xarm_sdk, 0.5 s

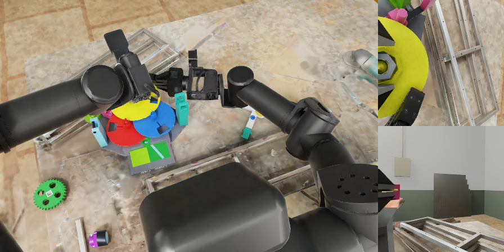R 597 -27 201, 42 91 -2, 0 -2 -100, 3. L 542 23 233, 51 6 -86, 12 -99 0, 52. Camera 12 44 877, 48 -18 -86, -35 -94 0
right.set_servo_cartesian([596.9, -27.0, 200.6, -91.0, -0.6, -24.7])
right.set_gripper_position(27)
left.set_servo_cartesian([542.2, 23.1, 232.7, -180.0, -30.7, 6.9])
left.set_gripper_position(412)

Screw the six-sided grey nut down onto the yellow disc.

right.set_servo_cartesian([596.6, -26.7, 200.6, -91.1, -0.6, -24.8])
right.set_gripper_position(0)
left.set_servo_cartesian([539.2, 20.3, 231.1, -180.0, -30.2, 12.2])
left.set_gripper_position(0)
